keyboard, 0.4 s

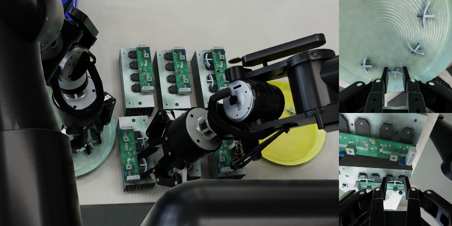R 98 780 248, -42 90 -8, 22 1 -98, 34. L -2 831 299, 18 97 -16, 67 0 74, 26. Camera 850, 16 90 40, 98 -17 0

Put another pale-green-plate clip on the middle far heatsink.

R> d13 r24 w7 q1 l1 x1 L> d2 r23 w3 q2 x26
